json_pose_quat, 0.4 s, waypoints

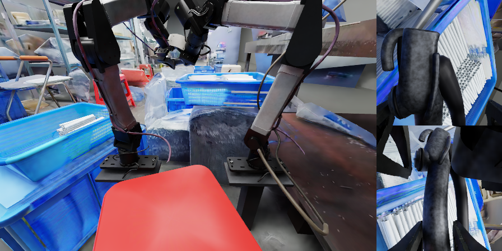R 272 28 665, 82 24 -52, 58 -33 75, 26. L 312 73 667, 54 -43 -72, 54 -47 69, 80. Camera -427 -3 704, 89 4 -45, 4 -100 0
{"right": {"position": [0.272, 0.028, 0.665], "rotation": [0.185, 0.679, 0.547, 0.453], "gripper": 0.026}, "left": {"position": [0.312, 0.073, 0.667], "rotation": [0.334, 0.843, 0.389, 0.166], "gripper": 0.080}}

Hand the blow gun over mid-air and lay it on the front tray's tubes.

{"right": {"position": [0.269, 0.021, 0.677], "rotation": [0.178, 0.683, 0.531, 0.468], "gripper": 0.000}, "left": {"position": [0.293, 0.096, 0.702], "rotation": [0.325, 0.839, 0.402, 0.172]}}
